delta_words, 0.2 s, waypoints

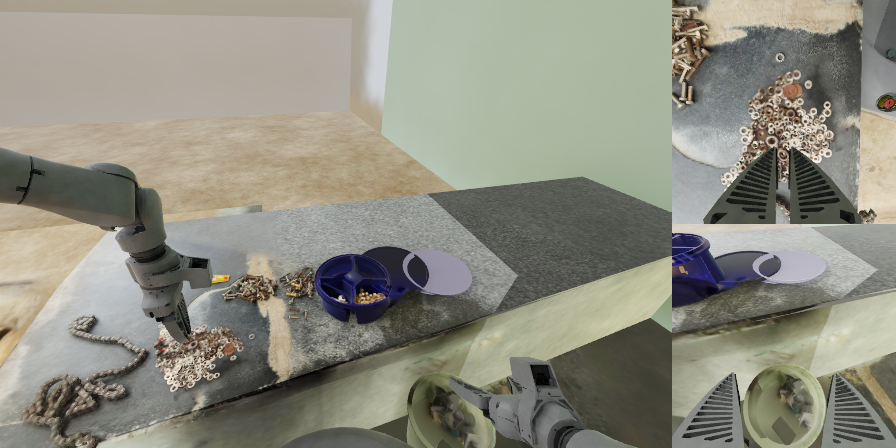R 322 626 312, 0 71 71, 100 0 0, 119. L -358 568 393, -2 100 -3, 27 -3 -96, 15. Base. Camera 637, 0 55 84, 100 0 0

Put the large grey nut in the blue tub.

R tipaway 0 L right 7 up 9 away 19 ccw 4 tipleft 1 close 2 B500500500
